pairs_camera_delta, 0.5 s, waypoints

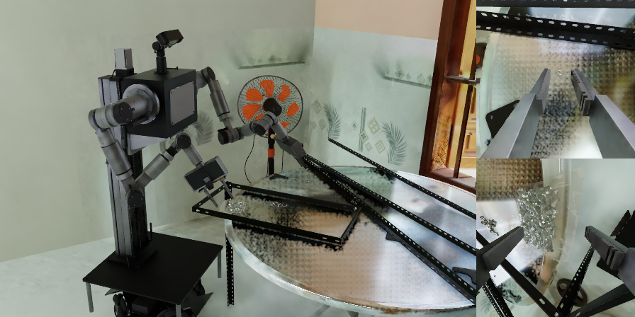R -60 172 1900, 53 81 25, -85 48 24, 71. L 300 31 2125, 53 68 51, 42 31 -85, 24. Camera 845, 0 -94 -34

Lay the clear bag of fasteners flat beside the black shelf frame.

R: position x=+11 y=+20 z=+6 rotation rx=+0.0 ry=-0.1 rz=+0.0 grip=+1 | L: position x=+1 y=+1 z=+2 rotation rx=+0.0 ry=+0.1 rz=+0.0 grip=+1
